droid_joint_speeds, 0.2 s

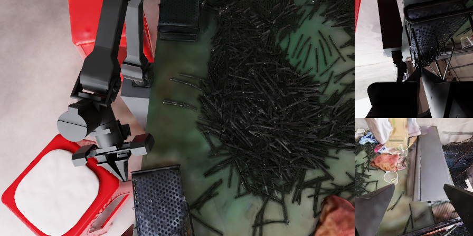R joints -1 70 73 -44 0 0, 352 -335 267, 75 -2 -66, -2 -100 1, 86. L joints -99 62 42 -16 -26 178, 23 -7 180, 31 -79 -53, 95 23 23, 1. Camera 153 -1 747, -2 26 -97, 100 9 0

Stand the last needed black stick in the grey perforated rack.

[0.00, 0.00, 0.00, 0.00, 0.00, 0.00, 0.00, 0.01, 0.01, -0.06, 0.07, 0.01, 0.01, 1.00]
